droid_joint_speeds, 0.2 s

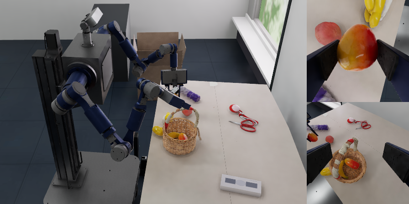R joints -44 67 80 -120 58 103 1, 488 -162 337, 55 54 -64, 70 -71 0, 83. L joints -119 -87 121 -108 -34 115 32, 437 219 111, 6 -30 -95, -98 -19 -1, 53. Camera 504 -1558 1290, -9 82 -56, 99 11 0

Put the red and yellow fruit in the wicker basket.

[0.00, 0.00, 0.00, 0.00, 0.00, 0.00, 0.00, 0.03, -0.01, 0.00, -0.01, 0.02, -0.01, 0.01, 0.00, 0.87]
